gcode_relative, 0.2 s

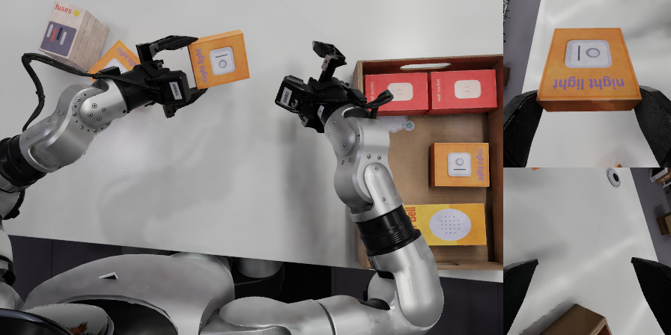R 333 -194 110, 69 37 -63, 73 -37 58, 77. L 340 -38 133, 48 -65 -60, -82 -8 -56, 64. Camera 147 -198 740, 7 13 -99, 1 -99 -13

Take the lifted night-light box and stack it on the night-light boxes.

T1 G91 G1 X-16.3 Y-25.7 Z2.8 A15.7 B1.9 C-14.9 S77.3
T2 G91 G1 X0.9 Y52.1 Z-0.5 A-7.4 B7.5 C9.1 S50.0
